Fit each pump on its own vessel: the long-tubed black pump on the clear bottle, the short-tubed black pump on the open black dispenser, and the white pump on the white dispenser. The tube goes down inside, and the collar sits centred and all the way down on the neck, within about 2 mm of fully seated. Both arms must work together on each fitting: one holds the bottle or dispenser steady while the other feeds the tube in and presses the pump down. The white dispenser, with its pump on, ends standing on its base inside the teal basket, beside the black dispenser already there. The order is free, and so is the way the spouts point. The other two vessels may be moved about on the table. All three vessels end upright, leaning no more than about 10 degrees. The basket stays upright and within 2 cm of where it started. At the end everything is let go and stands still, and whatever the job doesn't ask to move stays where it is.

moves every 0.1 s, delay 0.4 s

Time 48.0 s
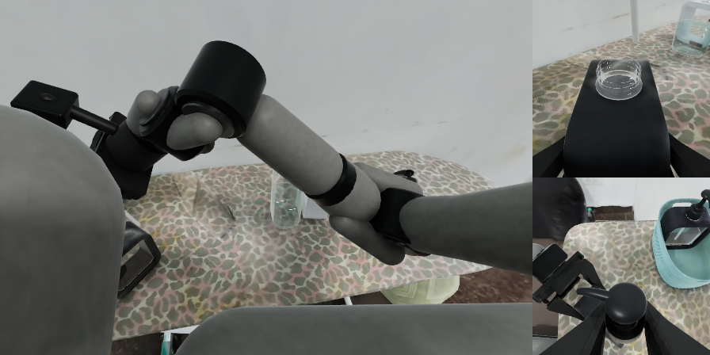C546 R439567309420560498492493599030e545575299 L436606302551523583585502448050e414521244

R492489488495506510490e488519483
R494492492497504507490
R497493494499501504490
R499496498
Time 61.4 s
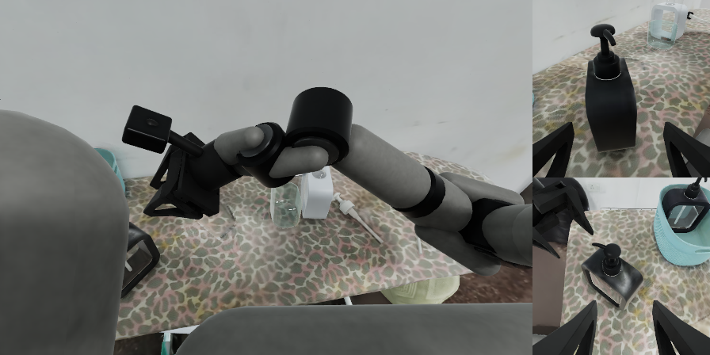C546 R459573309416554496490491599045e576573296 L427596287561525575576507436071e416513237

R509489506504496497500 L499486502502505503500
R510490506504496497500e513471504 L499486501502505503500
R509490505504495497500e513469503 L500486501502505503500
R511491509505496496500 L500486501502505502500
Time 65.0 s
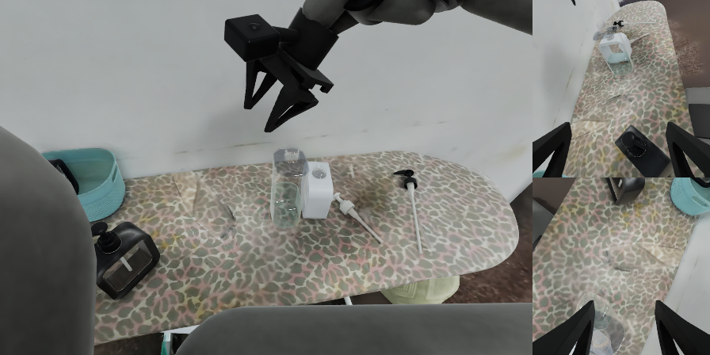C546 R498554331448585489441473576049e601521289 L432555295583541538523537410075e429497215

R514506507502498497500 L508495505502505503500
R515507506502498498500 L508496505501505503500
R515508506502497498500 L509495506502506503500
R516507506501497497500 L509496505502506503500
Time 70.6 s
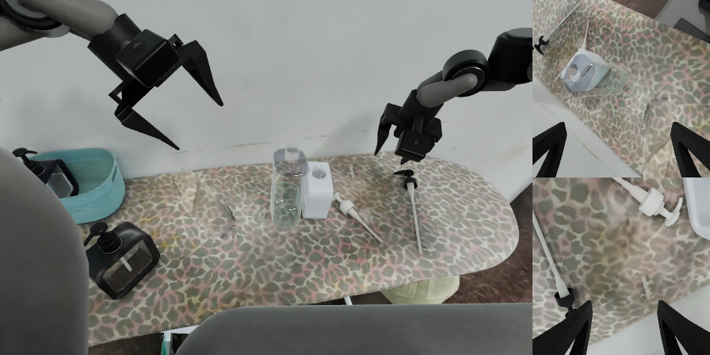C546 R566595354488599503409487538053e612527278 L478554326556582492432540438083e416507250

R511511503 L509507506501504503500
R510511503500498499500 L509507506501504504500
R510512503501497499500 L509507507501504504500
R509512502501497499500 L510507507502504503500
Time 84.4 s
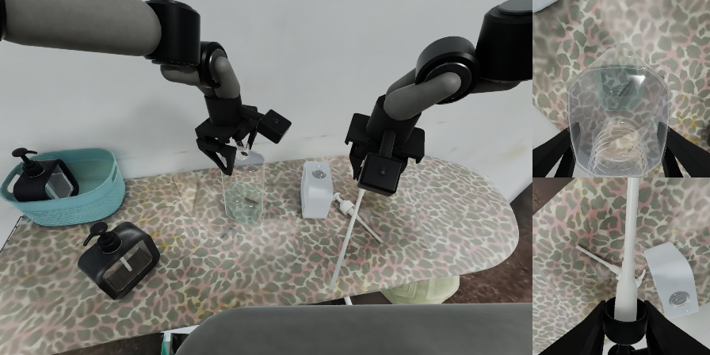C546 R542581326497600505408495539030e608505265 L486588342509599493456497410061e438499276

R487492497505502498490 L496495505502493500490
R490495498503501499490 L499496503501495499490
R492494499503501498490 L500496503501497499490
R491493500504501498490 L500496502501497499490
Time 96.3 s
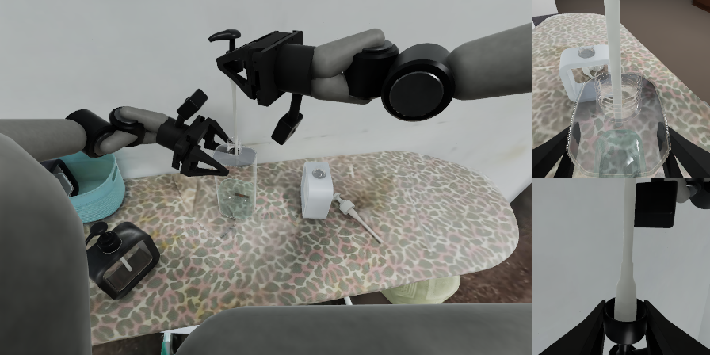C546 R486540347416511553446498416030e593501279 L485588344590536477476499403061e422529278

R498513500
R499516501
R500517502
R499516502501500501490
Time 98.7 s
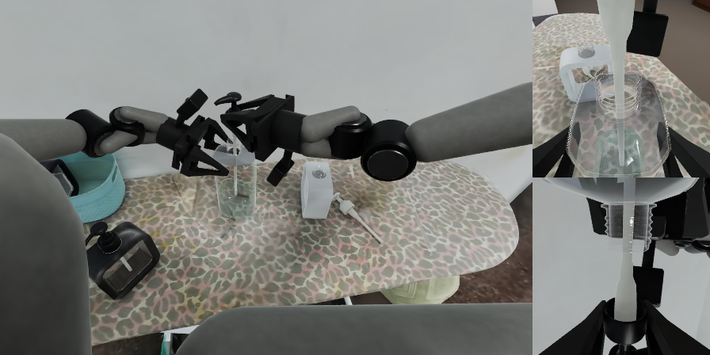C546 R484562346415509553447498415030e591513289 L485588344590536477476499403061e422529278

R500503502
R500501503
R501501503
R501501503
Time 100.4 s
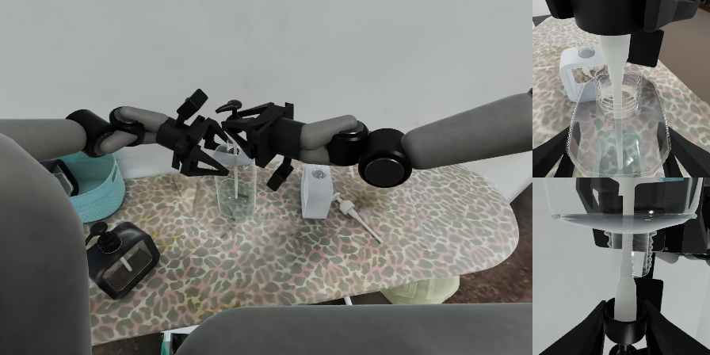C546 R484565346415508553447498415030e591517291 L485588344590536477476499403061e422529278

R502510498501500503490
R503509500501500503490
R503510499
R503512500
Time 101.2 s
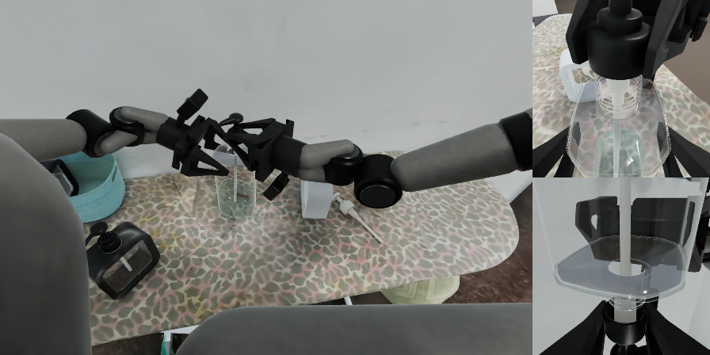C546 R484570345415498553447498415030e591524294 L485588344590536477476499403061e422529278

R501511501e492498504
R499511502
R500511502
R500512502498501497490
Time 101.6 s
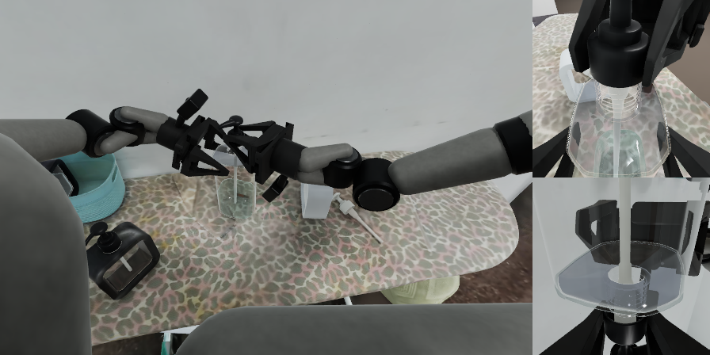C546 R484571345415497552448498415030e590526294 L485588344590536477476499403061e422529278

R499513502498501497490
R499514502498501496490
R501510502497501497490
R502508501497501496490
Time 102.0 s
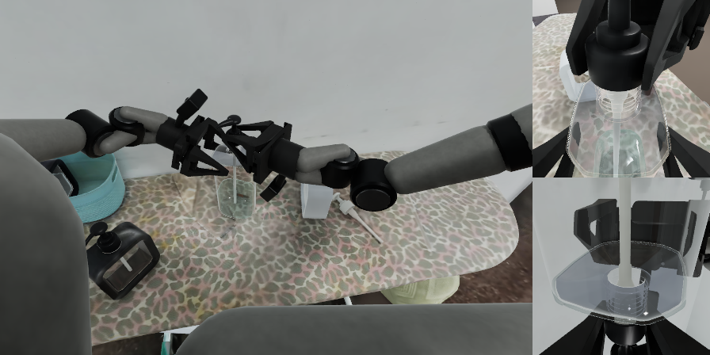C546 R483571346415496552448498415030e588525295 L485588344590537477476499403061e422529278

R503509500497501495490
R503511499496501494490
R503512498496500495490
R504511499497500496490
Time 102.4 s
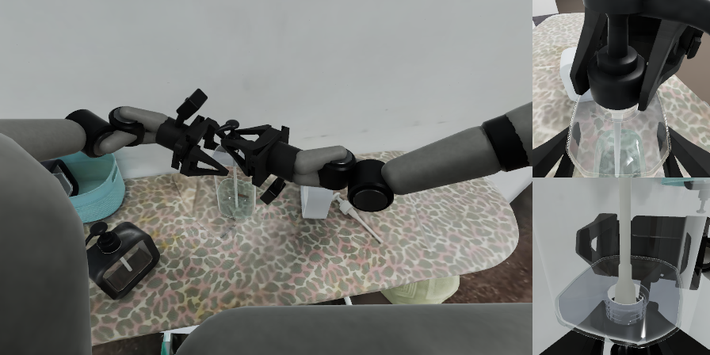C546 R482574346415500552448498415030e587525296 L485588344590537477476498403061e422529278

R504510499498501497490
R504510499498501498490
R504510498498500498490
R504510498498500498490
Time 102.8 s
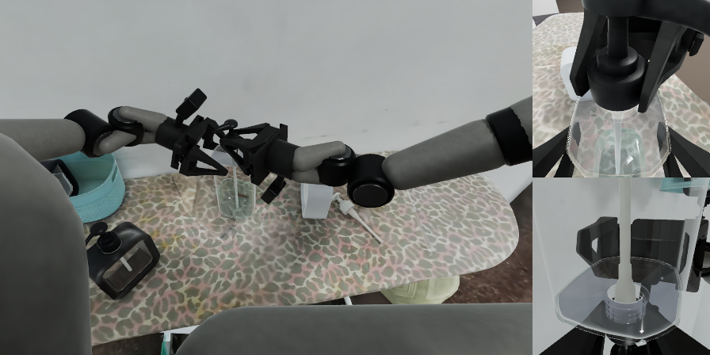C546 R482574346415504553447498415030e587523295 L484588344590537477476498403061e422529278

R504510499498501498490
R503510499
R503509499
R503509499
R503510499
R503510499
R503509499
R503509499
R501506499
R499501500
R500502500499500498517
R500502500499500499517
R500502500500500499516
R499497500
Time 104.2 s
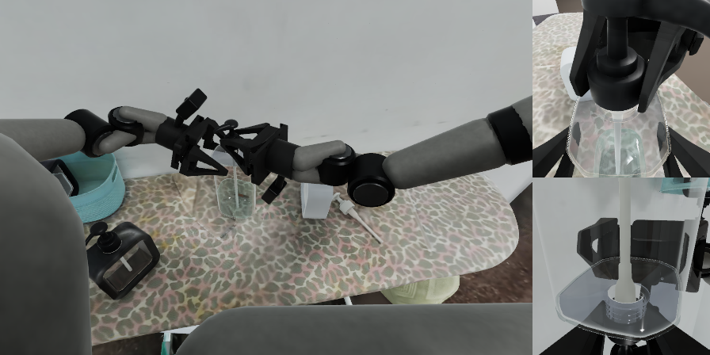C546 R482574346415505553447498415030e587523295 L485588344590537477476498403061e422529278

R499497500
R499497499
R499497500
R504497497 L500501501500500500526
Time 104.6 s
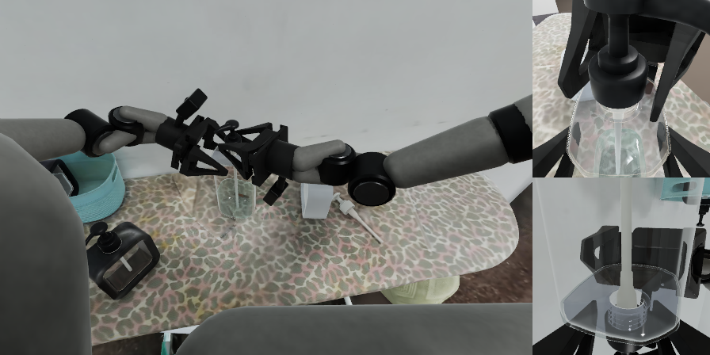C546 R482576346416508553447498415045e587522295 L485588344590537477476499403061e422529278

R509497494 L500501500500500500526
R513497492 L499502500500499500519
R512496491 L498502501
R512496491 L498501501
R512496491 L498502501
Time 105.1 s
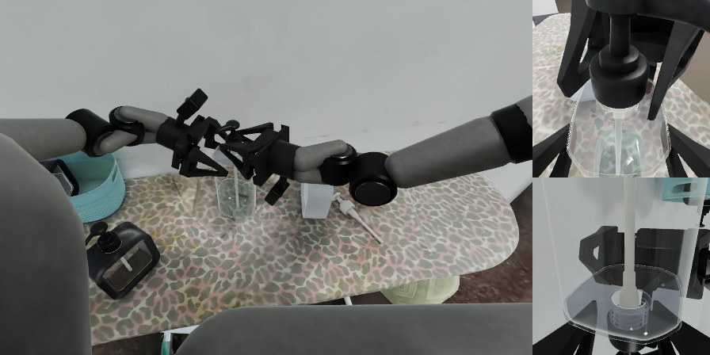C546 R484576346416509553446499416045e588522294 L485588344590537477476499403075e422529278

R512496491 L498502501
R507496494 L498502501
R504497496 L497496501
R501497496 L496490501
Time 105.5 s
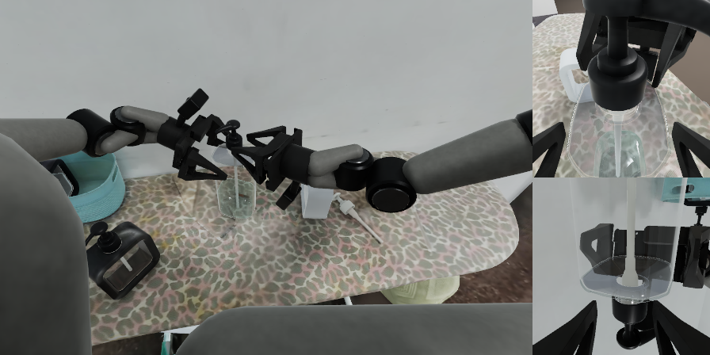C546 R489575343416509554446499416045e591520291 L485588344590537477475499403085e422529278

R502497495 L495486501
R503497495 L496484502
R503497495 L496484501
R502497496 L496483501
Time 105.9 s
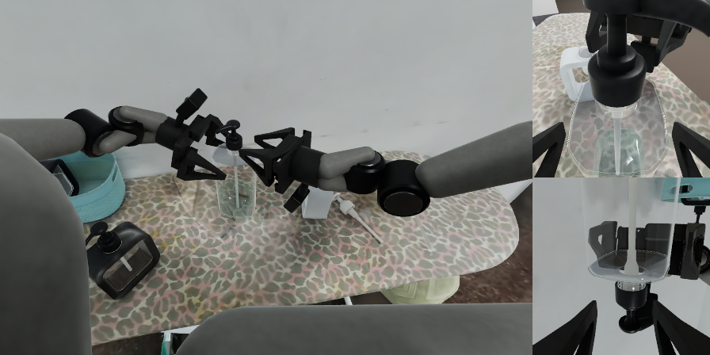C546 R492575342416509554446499416045e593518289 L484587344590537477476499403085e421529277

R502497495 L496483501
R502497495 L496485501
R504497492 L497487500
R506496488 L498489500
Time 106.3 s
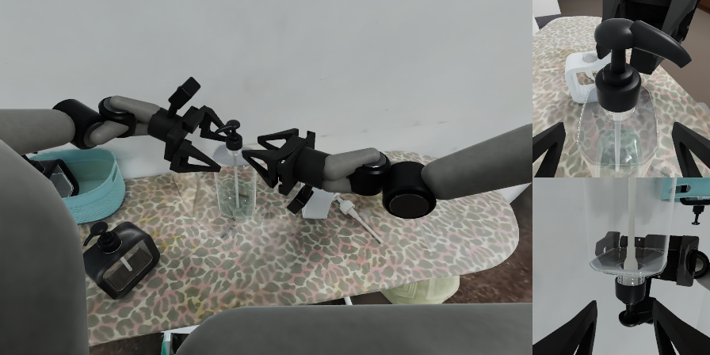C546 R494575341416509554446499416045e594517288 L482582344590537478477498403085e421526276

R507495486 L498489500
R508494487 L498489501
R506495490 L499491501
R503496492499502500500 L499488500
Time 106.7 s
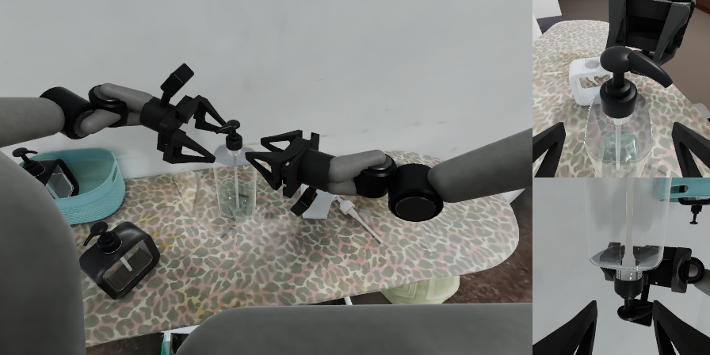C546 R495575339416509554446499416045e595517287 L481577345590537478477498403085e421524275

R502497494497504499500 L498486498
R502498493496504498500 L498482498
R504500495496504496500 L498482499
R503500495497504496500 L498484499
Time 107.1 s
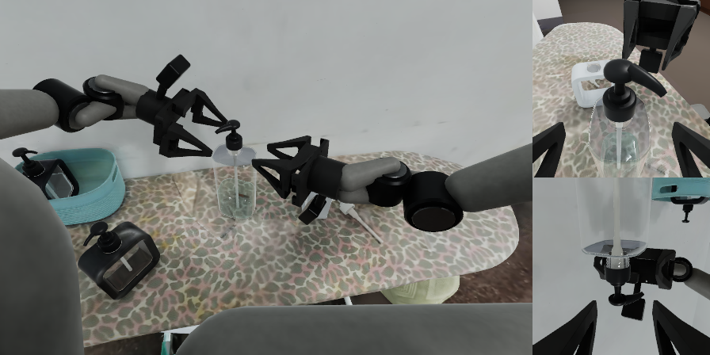C546 R498574334416509553446499416045e597514283 L480574345590537478477499403085e420523274

R502499498498504497500e507499491 L499485498503502501500
R501501499497504497500e508502492 L499484497505502501500
R502500500496504498500 L499482497506502502500
R501501498496504498500 L499483497506502502500
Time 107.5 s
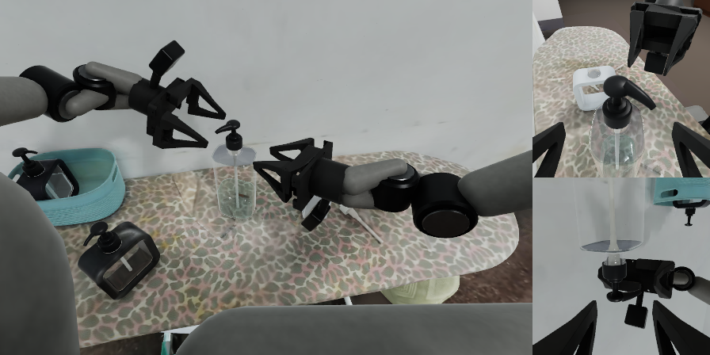C546 R499573331419514557442496418045e598511280 L479568345590537478477498403085e420520272

R501500500497504497500 L499483498506502502500e496497492
R500499500497504497500 L499484498506502502500e496497492
R500499500497503498500 L499489498505501501500
R500498500498503498500 L498493496503501502500
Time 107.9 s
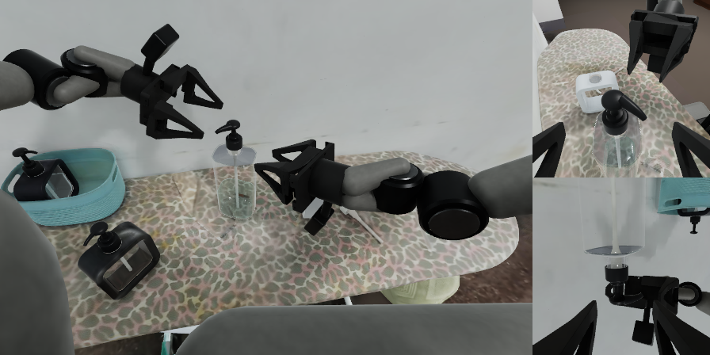C546 R500574330423521560438495422045e600510277 L478563344590539479476503403085e420517270

R501499500498503498500e504500494 L500489497504501502500
R500499499497503498500e504500494 L500484498506502502500
R501500499496503498500 L500484497506502502500
R501502499496503497500 L501484497506502502500
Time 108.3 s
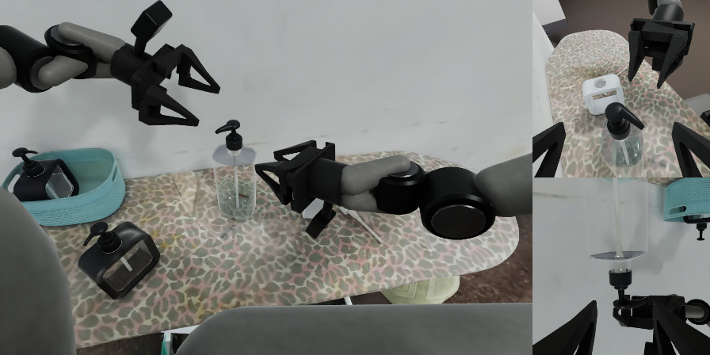C546 R500574330427527562434494425045e600509276 L478557344589542480474510404085e419515267

R501498500497503497500 L501484497506501503500
R501498500497503498500 L500484498506501503500
R500498500498503498500 L500487499505501502500
R500499500498503498500 L500487499505501502500
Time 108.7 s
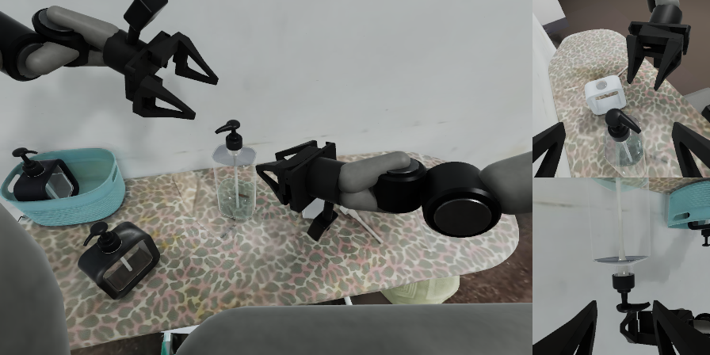C546 R501575330430533564431493428045e601508274 L478552343587545481472515405085e419513265

R500499499498502498500 L501486498505502502500
R501500499497503498500 L502483498506502503500
R502499500497503497500 L502483497506502503500
R500498499497503497500 L502484496505502503500
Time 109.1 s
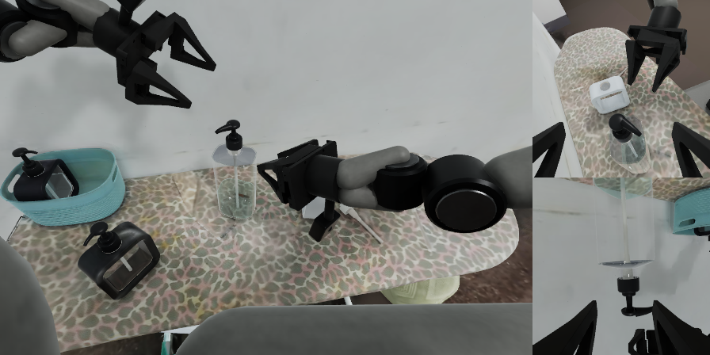C546 R501575330434538565428492431045e601506273 L477547342586549483470520407085e419510262

R501499500497503498500 L501484497505502503500
R501500499497503498500 L501484496505502504500
R501500500498502498500e494491497 L501489496504502503500
R500498499497502498500e493490497 L501489496504503503500
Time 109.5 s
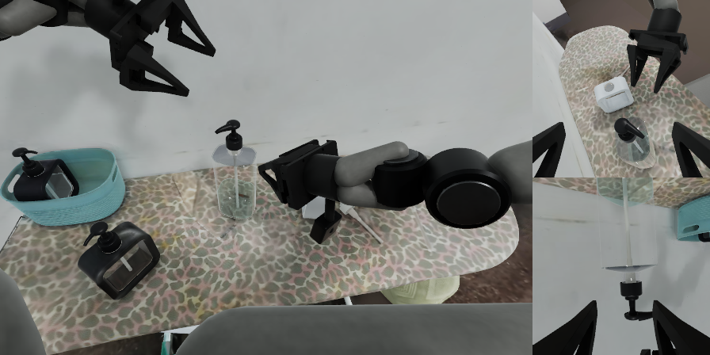C546 R502575330438543565425492434045e601505272 L478541341584553485468526409085e419508260

R500500499496502497500 L502489496504503504500
R501501499496502497500 L503485496506503505500
R501500499496502497500 L504484496506504505500
R502500499496503497500 L503485495506503505500
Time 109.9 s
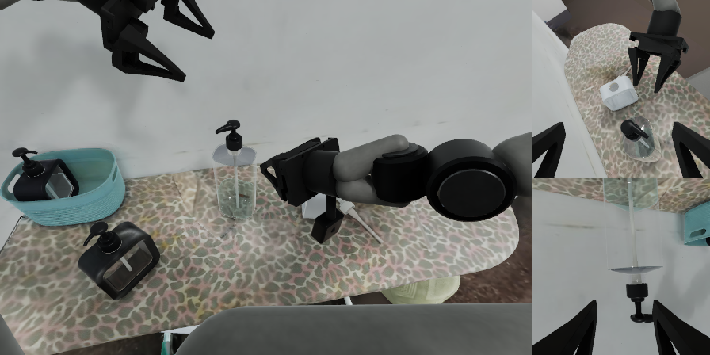C546 R503575330442548566422491438045e600502271 L478535341582556488466530411085e420506259

R501500499496503497500 L504486496505503505500
R503501499495504496500e493491497 L506486496506504506500
R504501499493504496500e492489496 L507486496507505507500
R504501499493503495500 L509488496507505507500
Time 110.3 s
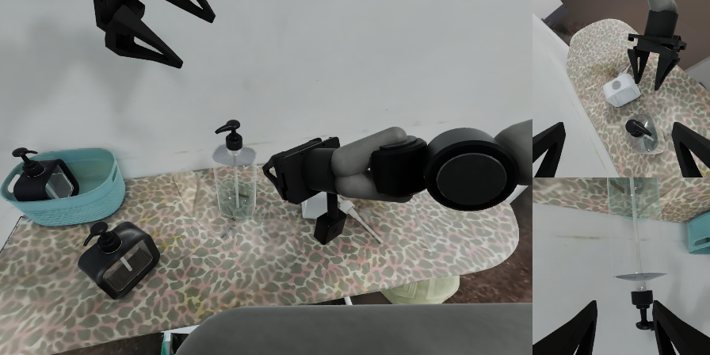C546 R504576329447555564419490442045e599500270 L479530340578561489461534414085e420504257

R505503500493503495500 L510488496506506507500
R507502503493504495505 L513492496507507508500
R510504502491505494505 L515496497508508510500
R510503502491505494500 L516498498508507510500
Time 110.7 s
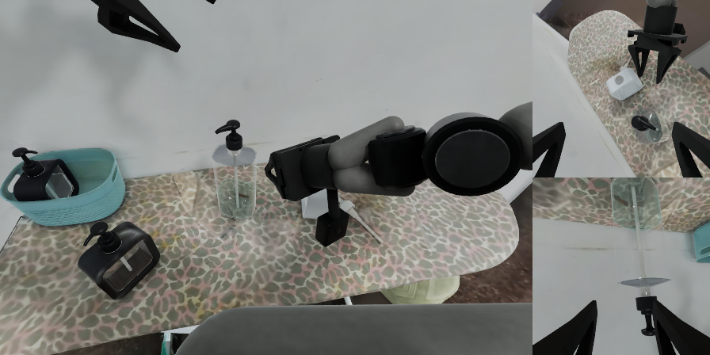C546 R506577328453563561416489447045e597497268 L480525339573568492456538419085e421501257

R509503502492503495500 L516501499506507508500
R509504502492502495500 L515505500505507508500e502503511
R510504503492502496500e493495501 L514509500505507508500
R509503503493502496500e493495501 L514511500504507507500
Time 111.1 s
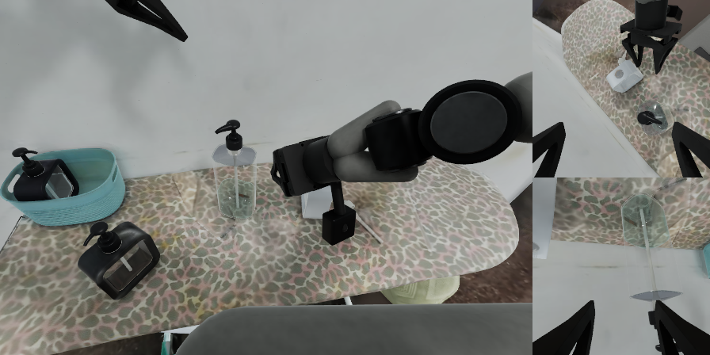C546 R509578328461574555412488454049e596495268 L484522338565576493445540426085e423500258

R505501502496501497500 L509510500502504505500
R504503500496501498500 L509510500501504504500
R505502502496501498500 L509512501502504505500
R507502503495501497500 L512514501502505505500
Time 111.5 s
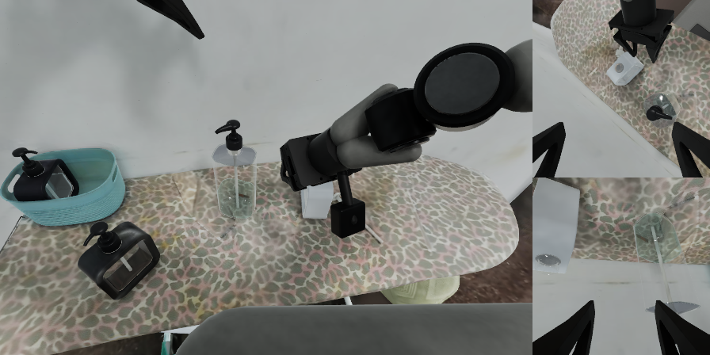C546 R514580329469582547410489459049e595494268 L490523339556583495435540435085e424500262

R507503502495500497500 L513513501502505504500
R507503502495500497500 L513513502503505504500
R507504502494501497500 L512514502503505505500
R504502502496501498500 L509510500501504503500e507497505
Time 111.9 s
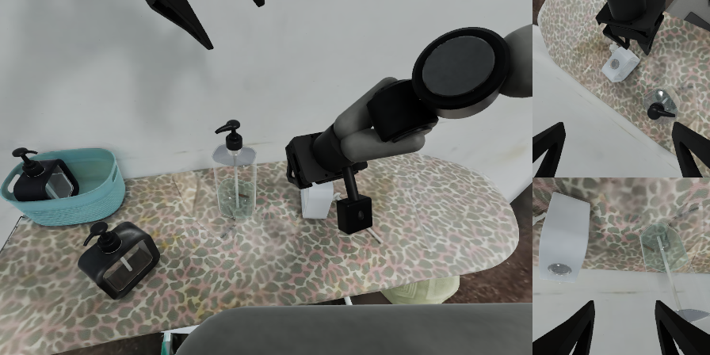C546 R516581328472586542409489461049e594493268 L492527339550587495430537439085e425500264

R504503501497500498500 L509510500501503502500e507497505
R506504501496499498500 L509508504502503503500
R508505502495500498500 L510508504503504503500
R507505502495500498500 L510511503502504503500
